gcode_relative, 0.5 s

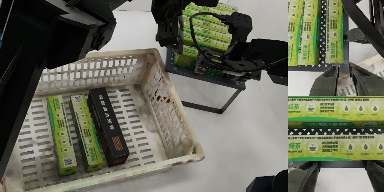R 336 -218 153, 48 -14 -86, -26 -97 2, 69. L 372 -115 203, -14 -56 -82, -97 25 0, 15. Camera -118 201 713, 54 -31 -78, -18 -95 26

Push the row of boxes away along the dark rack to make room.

T1 G91 G1 X8.0 Y-2.6 Z-0.8
T2 G91 G1 X0.4 Y1.1 Z-53.7 A0.2 B-0.3 C0.4 S6.5
